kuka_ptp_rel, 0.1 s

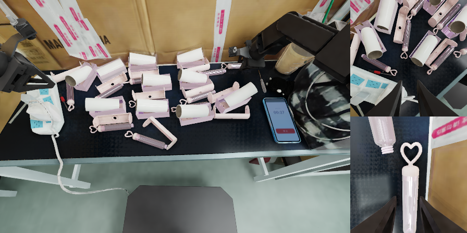R joints -65 27 70 -45 -1 57 14, 722 -239 19, 32 19 -93, 94 5 34, 34. L joints 15 -71 -16 110 75 -16 -71, 479 356 181, 33 -27 -90, -64 -77 0, 22. Torso joints 77. Base. Camera 217 24 484, 48 1 -88, 2 -100 0

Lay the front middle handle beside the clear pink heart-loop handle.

R: PTP_REL {A1 0.00, A2 0.89, A3 -0.73, A4 -1.49, A5 -0.95, A6 0.62, A7 1.41}
R: GRIP(34.9)
L: GRIP(20.5)
